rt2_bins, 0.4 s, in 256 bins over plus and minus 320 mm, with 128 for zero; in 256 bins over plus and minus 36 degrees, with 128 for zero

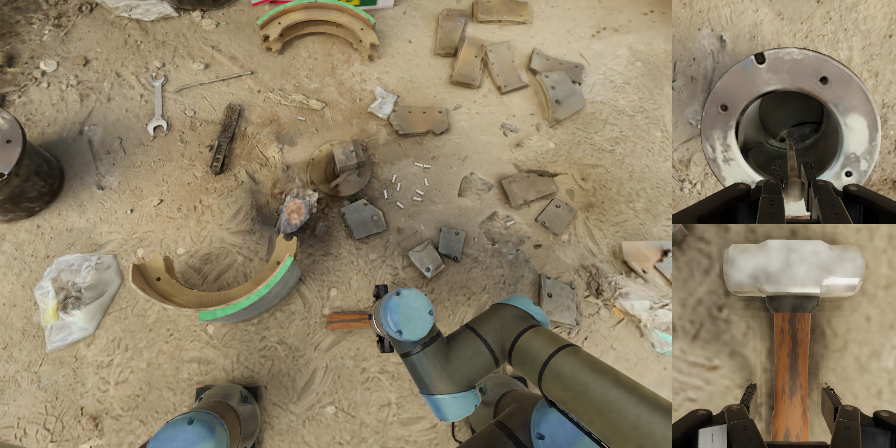R 204 -44 24, 0 0 -100, -100 -2 0, 56. L 567 877 300, 18 16 -97, -67 74 0, 18. Camera 182 69 817, 31 -2 -95, -3 -100 1

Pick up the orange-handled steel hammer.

0 128 128 126 128 128 128 210 128 128 119 128 128 128 255
